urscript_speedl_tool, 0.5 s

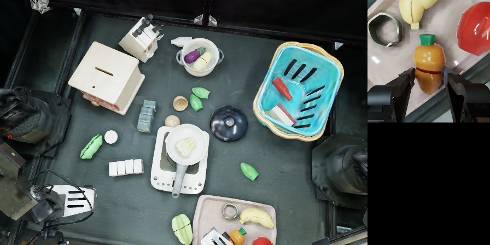R 122 688 -148, 13 99 11, 65 -1 -76, 35. L -270 642 -22, 1 100 -1, 100 -1 4, 54. Camera 714, 0 96 26, 100 0 0

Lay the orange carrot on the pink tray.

speedl(in_tool([0.000, 0.000, 0.001, 0.00, 0.00, 0.00]), a=5) # right
rq_move(56) # right
speedl(in_tool([-0.009, 0.006, 0.080, -0.03, -0.04, 0.00]), a=5) # left
rq_move(32) # left
